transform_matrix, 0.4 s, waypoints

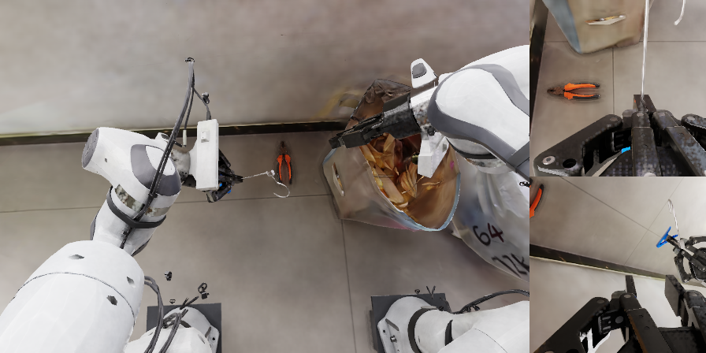R 419 -86 506, -1 69 -73, -55 60 58, 34. L 373 141 384, 0 -64 -77, -100 0 0, 3. Camera 172 82 1163, 25 -1 -97, -4 -100 0
right matrix: -0.832 -0.555 -0.011 0.419 -0.410 0.600 0.687 -0.086 -0.374 0.576 -0.727 0.506; gripper: 0.034
left matrix: -0.002 -1.000 0.005 0.373 -0.766 -0.002 -0.642 0.141 0.642 -0.005 -0.766 0.384; gripper: 0.003

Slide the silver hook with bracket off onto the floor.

right matrix: -0.640 -0.769 -0.003 0.367 -0.478 0.394 0.785 0.035 -0.602 0.504 -0.619 0.461
left matrix: -0.001 -1.000 0.006 0.373 -0.767 -0.003 -0.642 0.141 0.642 -0.005 -0.767 0.384; gripper: 0.000
